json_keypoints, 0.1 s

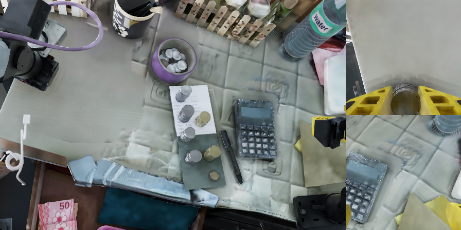R 190 -347 146, 60 19 -78, 30 -95 0, 93. L 335 252 21, 31 -17 -94, -48 -88 0, 25. Camera 4 192 722, 30 -29 -91, -9 -96 27
{"right": {"points": [117.8, -369.4, 239.6, 172.9, -292.6, 146.5, 206.5, -400.7, 146.1]}, "left": {"points": [298.3, 273.2, 133.0, 324.2, 232.5, 20.9, 346.2, 272.2, 20.7]}}

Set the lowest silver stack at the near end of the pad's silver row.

{"right": {"points": [117.7, -369.3, 239.6, 172.9, -292.0, 146.6, 206.7, -401.3, 146.1]}, "left": {"points": [296.1, 273.6, 133.7, 328.2, 244.7, 21.2, 337.8, 262.2, 21.3]}}
